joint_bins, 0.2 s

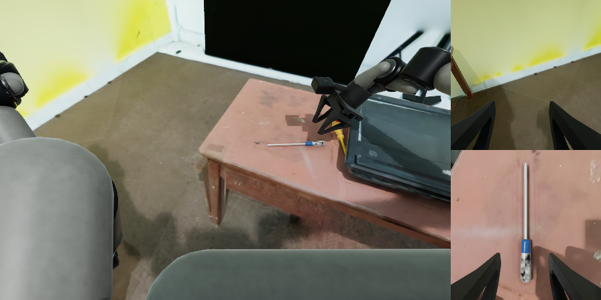R joints -47 62 -45 -99 15 13 -72, 517 -199 80, -3 50 -87, 100 4 -1, 45. L joints -8 15 46 -125 5 60 -1, 512 580 245, 71 67 -21, 67 -74 -10, 50. Torso joints 258. Base. Camera 63 61 482, 67 -1 -74, 0 -100 1

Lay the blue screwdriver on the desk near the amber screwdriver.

129 127 127 129 126 128 130 109 128 128 128 128 128 128 128 141 128 128 128 128
